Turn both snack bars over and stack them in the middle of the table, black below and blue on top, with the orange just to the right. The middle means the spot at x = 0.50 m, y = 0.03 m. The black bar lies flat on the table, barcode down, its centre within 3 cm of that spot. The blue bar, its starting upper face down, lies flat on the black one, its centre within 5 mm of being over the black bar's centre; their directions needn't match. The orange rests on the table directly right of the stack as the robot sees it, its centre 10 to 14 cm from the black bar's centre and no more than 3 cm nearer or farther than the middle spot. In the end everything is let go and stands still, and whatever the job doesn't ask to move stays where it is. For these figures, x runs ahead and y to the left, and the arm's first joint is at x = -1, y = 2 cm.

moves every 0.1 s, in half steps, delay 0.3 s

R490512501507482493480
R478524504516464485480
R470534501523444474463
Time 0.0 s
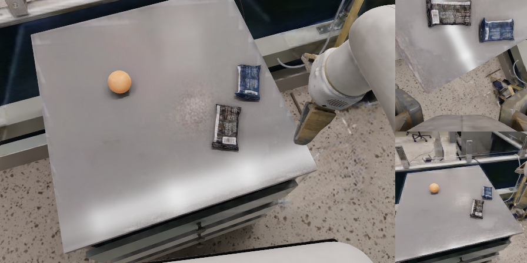C566 R549644332480596519484516403161e566603227

R470538499527430467473
R466546499526426460465
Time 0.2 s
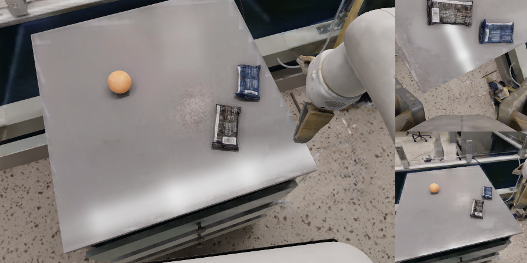C566 R547647333482596521498521402142e565602225

R466550499524426458478
R464552498522426456485
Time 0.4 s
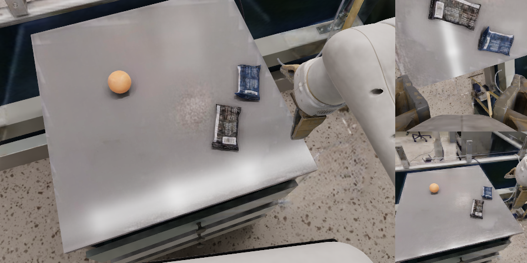C566 R544651334488595527526530408117e564602221

R466552499521426454495
R468548499517428451500
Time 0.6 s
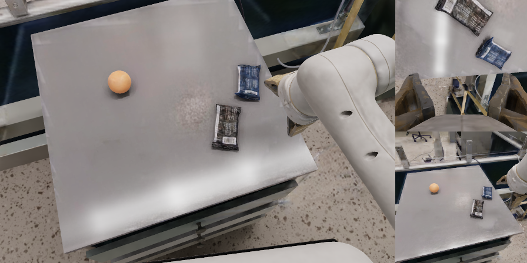C566 R541655334492595532548531418102e564601218

R470544499515430449500
R472536499510444459500
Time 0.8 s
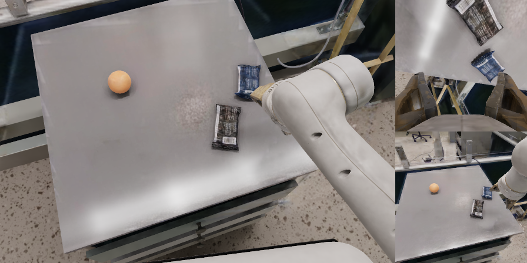C566 R538661335498592538573527437093e562601215

R474530499507458469500
R484516500504478482500
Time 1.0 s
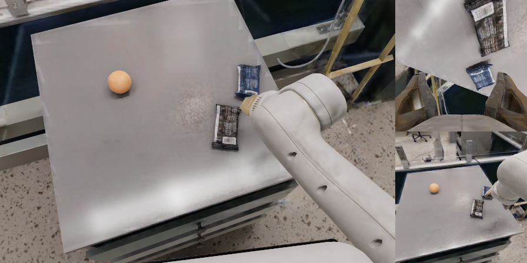C566 R535666335504590544590515460092e561600213

R492506497501494494500
hold
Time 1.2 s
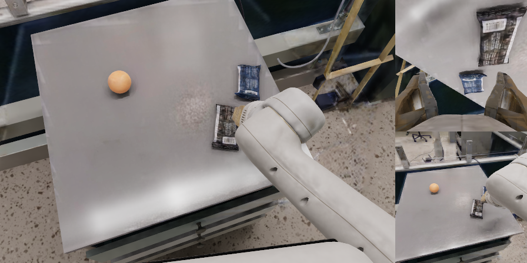C566 R533669335508587548598503478092e560600213

hold
hold
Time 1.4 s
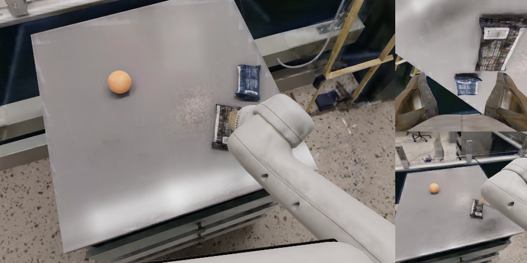C566 R532671335509586549599499484092e560600213

R474496497
R450494493
R429510491
R425526490
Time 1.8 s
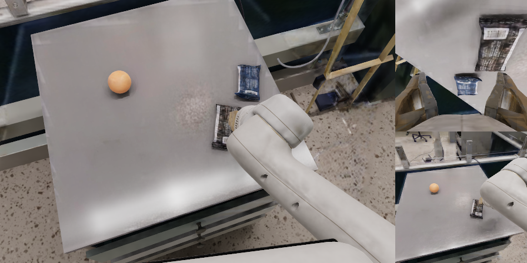C566 R530671335510587549599498483092e560600213

R448538493
R472538497
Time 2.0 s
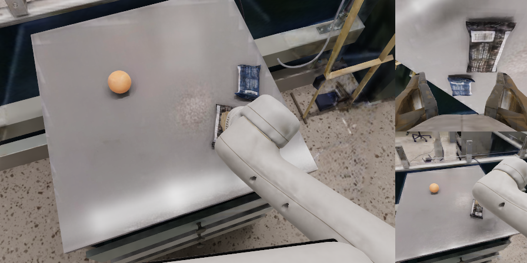C566 R523671334510586550599499483092e560600215

R492530499
R494520499
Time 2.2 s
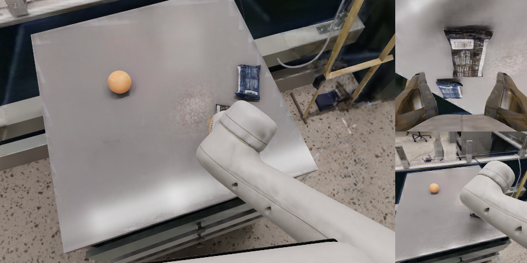C566 R518673333510586550599499484092e559600217

R498510500
R498504500
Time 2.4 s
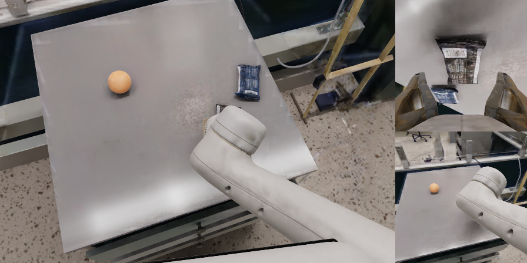C566 R517677333510586550599498484092e559600218

hold
hold
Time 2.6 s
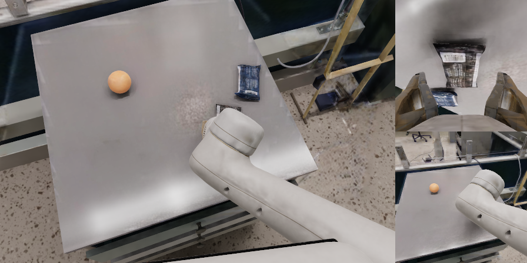C566 R516678333510586550599498484092e559600219

R500506504
R501508506
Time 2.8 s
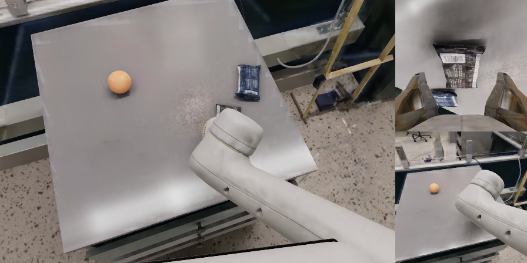C566 R516678333510586550599498484092e559600219

R501510506
R503510506
R503510506
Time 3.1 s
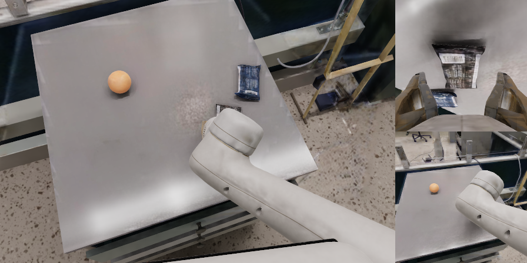C566 R516679333509586550599498484092e559600220

R503508506
R503508506
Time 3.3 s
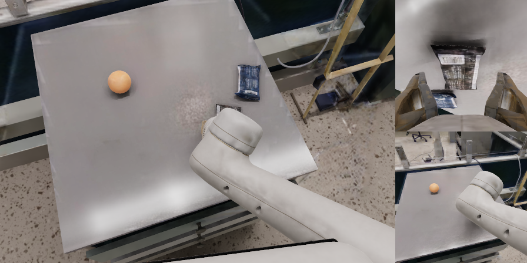C566 R516680334509586550599498484092e559600220

R504506504
R504508504
